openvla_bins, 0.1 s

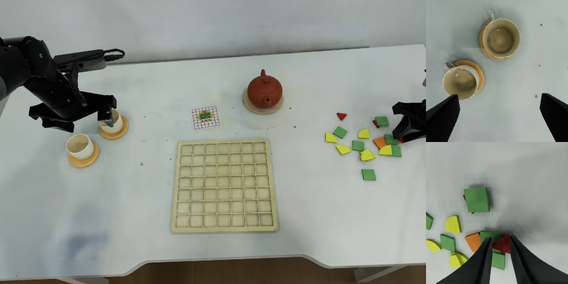R 433 -17 696, -28 48 83, 95 24 18, 19. L -264 -41 653, 8 38 92, 99 -13 -4, 83. Camera 630, -7 -53 -84

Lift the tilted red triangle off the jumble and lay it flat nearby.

132 122 129 126 150 115 21 128 128 128 128 128 128 214
